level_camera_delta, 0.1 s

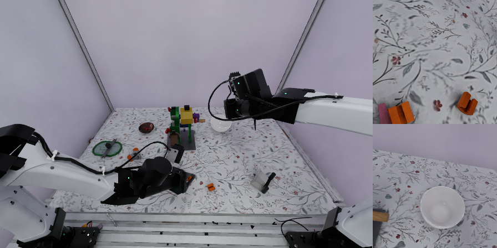R 174 324 462, -7 53 84, 98 -10 15, 48. L -9 502 268, 67 55 50, 74 -39 -55, 57. Camera 598, -1 67 74, 100 2 0

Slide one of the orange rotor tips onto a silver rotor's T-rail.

R500500500500500500501 L520514485521524506499
